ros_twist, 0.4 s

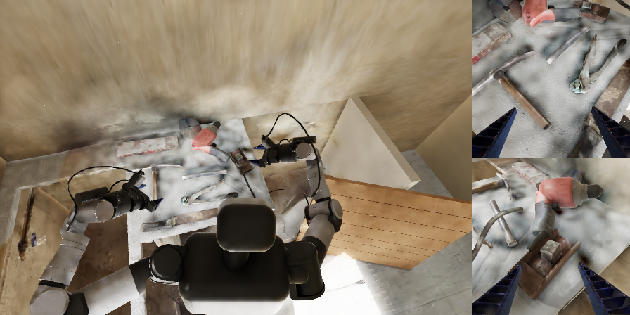R 551 -91 92, 29 84 -46, 94 -33 -1, 79. L 305 339 161, 61 -43 -66, -58 -82 0, 103. Camera -150 15 1124, 55 -2 -83, 0 -100 3

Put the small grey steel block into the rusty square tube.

right_twist: {linear: {x: -0.036, y: -0.098, z: 0.071}, angular: {x: 0.00, y: 0.00, z: 0.00}}
right_gripper: {position: 0.080}
left_twist: {linear: {x: 0.000, y: 0.000, z: 0.000}, angular: {x: 0.00, y: 0.00, z: 0.00}}
left_gripper: {position: 0.103}
